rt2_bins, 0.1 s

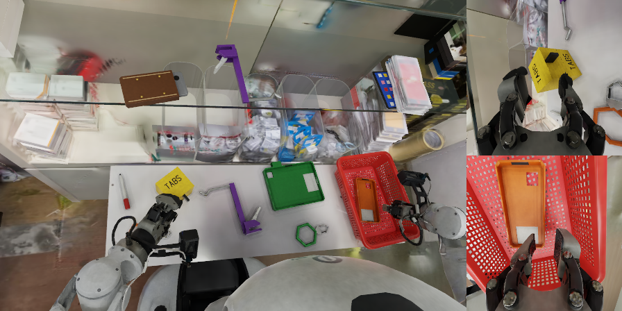R 260 -509 66, 34 -4 -94, -11 -99 1, 29. L 276 180 117, 70 -54 -47, -57 -2 -82, 44. Camera 139 197 855, 34 -23 -91, -7 -97 22

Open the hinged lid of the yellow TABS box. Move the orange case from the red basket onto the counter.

0 129 128 129 128 127 128 196 127 127 127 128 127 127 162
